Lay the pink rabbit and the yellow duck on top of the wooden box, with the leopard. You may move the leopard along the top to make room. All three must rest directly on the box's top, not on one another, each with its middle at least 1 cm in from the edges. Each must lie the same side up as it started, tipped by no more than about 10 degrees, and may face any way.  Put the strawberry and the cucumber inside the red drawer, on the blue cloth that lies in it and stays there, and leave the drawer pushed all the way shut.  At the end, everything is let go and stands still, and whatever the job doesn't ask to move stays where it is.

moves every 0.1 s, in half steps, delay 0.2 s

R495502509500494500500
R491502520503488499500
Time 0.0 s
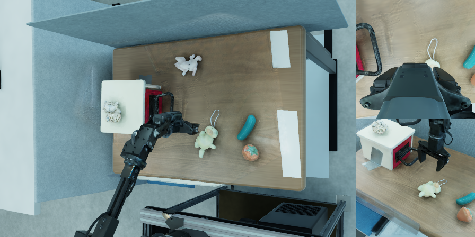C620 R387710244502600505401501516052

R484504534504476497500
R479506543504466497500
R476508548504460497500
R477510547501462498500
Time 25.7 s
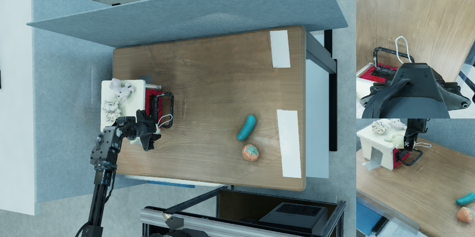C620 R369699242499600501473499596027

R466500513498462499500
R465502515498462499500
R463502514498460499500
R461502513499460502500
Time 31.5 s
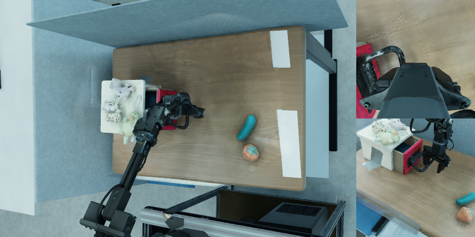C620 R387720254499600501402499520046

R554506493498508499500
R553506495
R544506494
R536506497
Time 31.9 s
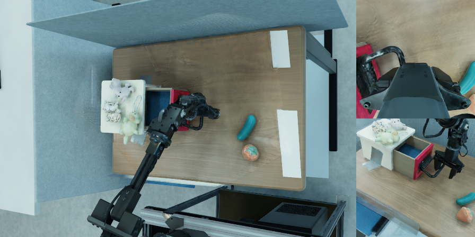C620 R397720253499600501402499520046

R509502496
R488502493
R486474497
R486450501
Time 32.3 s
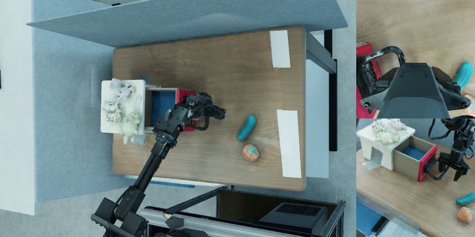C620 R401720253499600500402499521046

R494442503
R495446504
R496470503
R498490504
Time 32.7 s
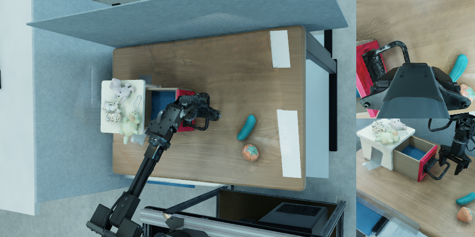C620 R400712252498600499403498523046

hold
hold
hold
hold
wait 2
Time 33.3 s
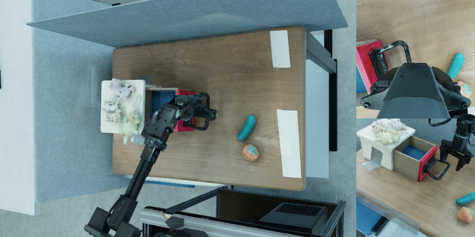C620 R400709253499600500403499523046

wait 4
R516510491500506500500
R532518483500512500500
R549524476500520500500
R564530466500528500500
R558528468500524500500
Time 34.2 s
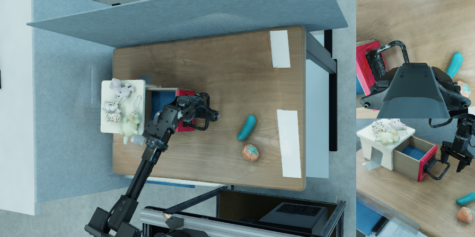C620 R402710252499600500403499526046

R551522473500522500500
R544520478500520500500
R538520480499516502500
R529514484499512502500
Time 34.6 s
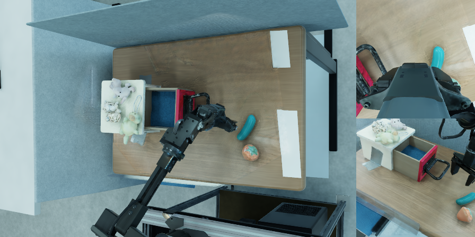C620 R412714247499600501409499541046

R524514486500510500500
R519512490500510500500
R517512489500510500500
R517512489500508500500
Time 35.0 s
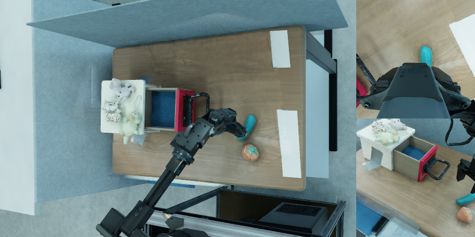C620 R417716245499600501412499547046

R517510489500506500500
R515512490500506500500
R515512490500508500500
R512508491
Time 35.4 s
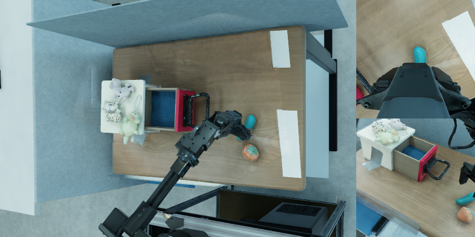C620 R419717243499600501414499551046

R506506494
R505506496
R504506497
R502506496
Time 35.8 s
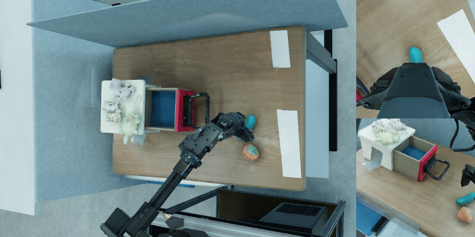C620 R421717243499600501415499553046

R503506495
R502504496
hold
hold
hold
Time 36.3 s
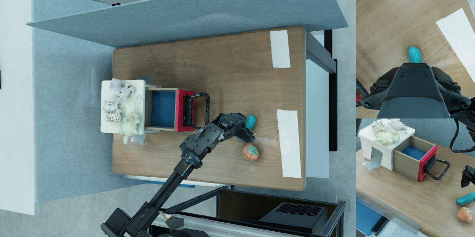C620 R421718242499600501415499553046

R501512498
R501522498500498500500
R499532497
R499540497
R499536497
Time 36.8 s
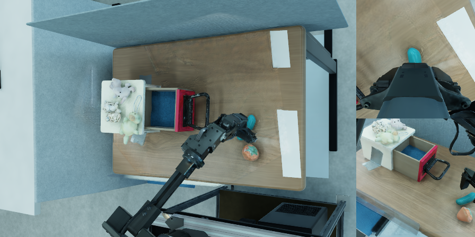C620 R421721242500600501416499554046

R499528497
R498518499
R500510500
R500504500500498500468
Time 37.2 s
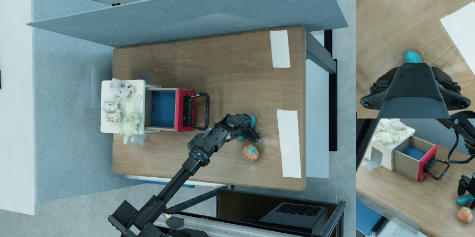C620 R421727242500600501416499554046

R500502500500498500468
R500500500500498500481
R500498500500498500491
R500498500500498500491
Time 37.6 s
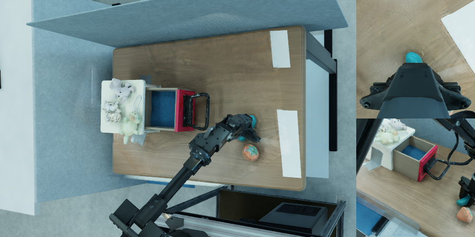C620 R421728242499600501416499554023

R500500500500498500491
R501476503
R501454503
R501434503
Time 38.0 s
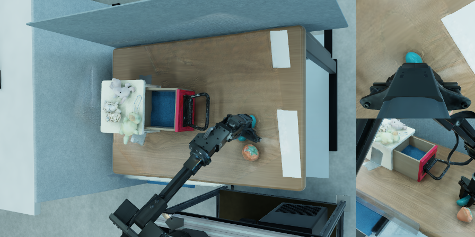C620 R421728242499600500415499553023

R503416506
R504442509
R503474506
R501490503
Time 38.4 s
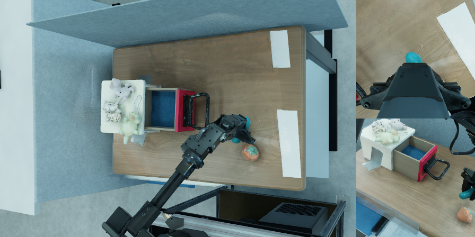C620 R421718241499600499415499553023

R501494503
R499494502
R499494502
R501494503
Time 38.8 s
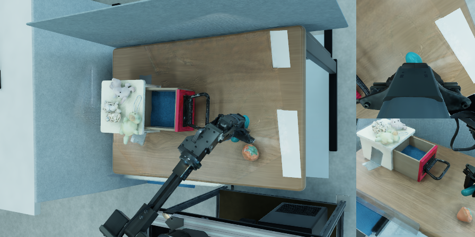C620 R421716242499600500415499553023

R502498501
hold
hold
hold
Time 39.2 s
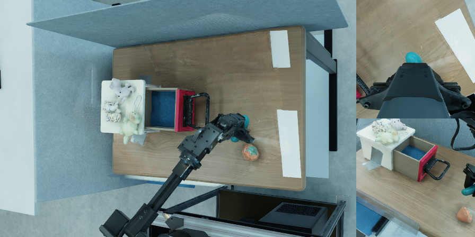C620 R421716242499600500415499553023

R484496500497506501490
R470494502497512501490
R451482506497524501490
R435468510496532498490
R452478508496516498490
R450474512498516499490
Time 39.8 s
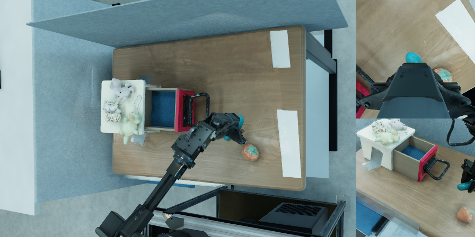C620 R416713243499600499425500566023

R440468511496532500490
R432460513496532498490
R426462515497528496490
R452474513499516497490
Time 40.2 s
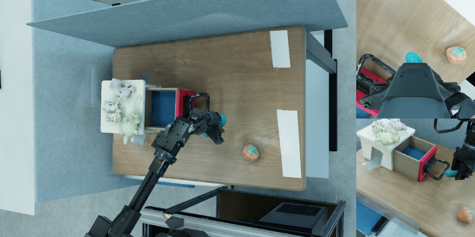C620 R406708244498600494440503580023

R450476512499516497490
R439472512496528498490
R449474511499518497490
R440480515499520497490
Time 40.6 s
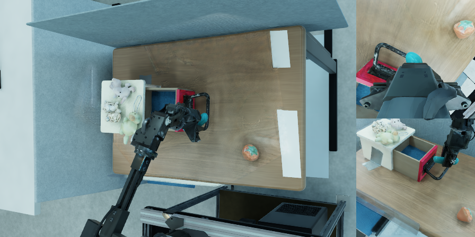C620 R395703245498600491457507590023

R432484513496532495490
R451490510499516497490
R453500511498514499490
R445502513495530497490
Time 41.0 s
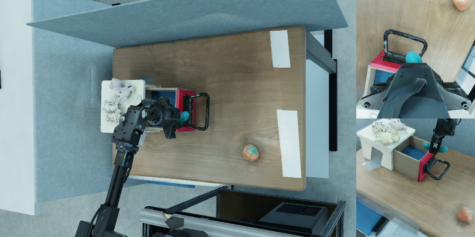C620 R384699248498599490475509596023

R439512517496534495490
R433524514495530497490
R444532511495522497490
R457536508495518497490
